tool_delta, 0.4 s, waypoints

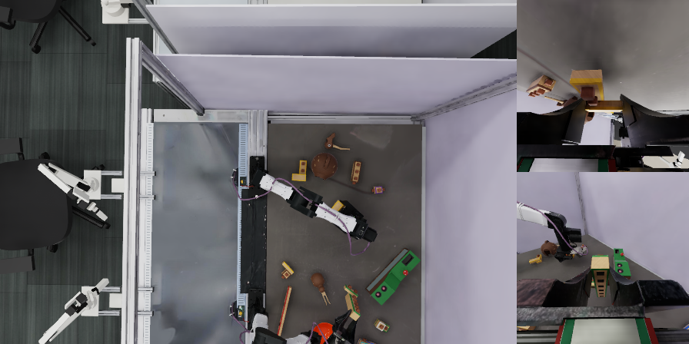R 335 1750 -539, 61 -17 78, 79 3 -61, 31. L 308 1960 -125, -5 98 21, -66 12 -74, 63. Camera 2009, -3 100 2, 100 3 0

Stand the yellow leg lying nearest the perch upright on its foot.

R500500500500500500469 L564506481532532481459
